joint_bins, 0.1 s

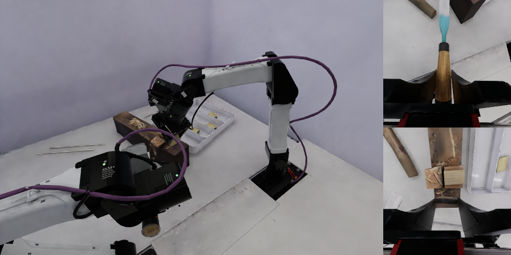R joints 52 101 88 -53 19 36, 271 -18 143, 49 10 -87, 20 -98 0, 53. L joints -108 42 51 -86 -45 -83, 60 179 171, 63 -35 -69, -37 -92 13, 33. Camera -251 274 633, 65 -47 -60, -59 -81 0

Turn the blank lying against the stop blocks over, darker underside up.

137 117 103 159 146 121 98 128 128 128 128 128 128 60
